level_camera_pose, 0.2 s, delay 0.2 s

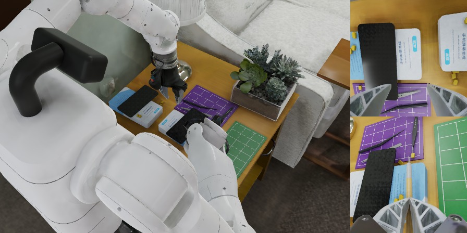R 94 1005 741, 6 78 62, 77 36 -53, 7. L -6 970 894, 11 99 -9, -77 14 63, 45. Camera 1089, 0 77 64, 100 0 0
R523751435506578562577536447007 L498742473511599491423514563045

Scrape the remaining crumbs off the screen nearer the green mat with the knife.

R537760437520576561581522446000 L495740475511599491423514562045
